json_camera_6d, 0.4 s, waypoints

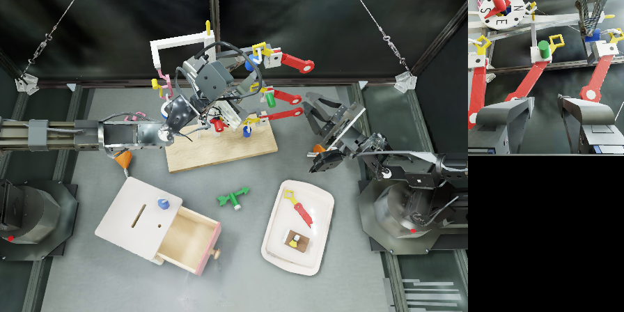R 167 -122 708, -74 -64 22, 11 -44 -89, 29. L 28 -175 624, 70 -64 32, -68 -74 2, 22. Camera 821, 1 -42 -91
{"right": {"position": [0.167, -0.122, 0.708], "rotation": [-0.662, 0.638, -0.393, 0.111, -0.435, -0.893], "gripper": 0.029}, "left": {"position": [0.028, -0.175, 0.624], "rotation": [-0.225, 0.227, 0.948, -0.677, -0.736, 0.016], "gripper": 0.022}}

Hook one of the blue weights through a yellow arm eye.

{"right": {"position": [0.167, -0.122, 0.708], "rotation": [-0.662, 0.637, -0.394, 0.113, -0.435, -0.893], "gripper": 0.029}, "left": {"position": [0.027, -0.175, 0.633], "rotation": [-0.225, 0.244, 0.943, -0.682, -0.731, 0.026], "gripper": 0.008}}
